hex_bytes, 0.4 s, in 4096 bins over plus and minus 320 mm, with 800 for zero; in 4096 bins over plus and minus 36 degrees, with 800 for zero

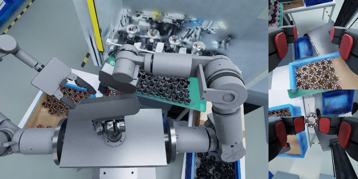R -104 852 381, -21 97 8, 91 22 -35, 8. L -258 881 361, 66 68 -32, -50 8 -86, 106. Base. Head 7 48. Camera 1216, 2 89 45, 100 -2 0

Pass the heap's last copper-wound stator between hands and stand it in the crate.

800800800800800800FFF9075E07FE8C87B56890078008007F0800800
